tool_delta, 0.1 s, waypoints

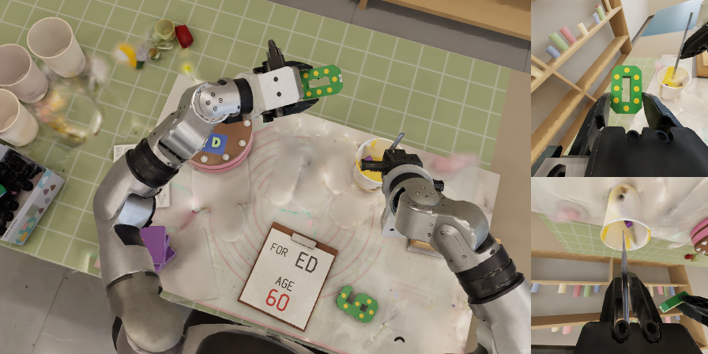R 190 758 235, 3 74 68, -100 0 4, 8. L 64 717 329, 84 42 34, 18 37 -91, 42. Camera 924, 0 97 25, 100 0 0

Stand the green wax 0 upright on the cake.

R518502522499499500492 L498496496501497497458
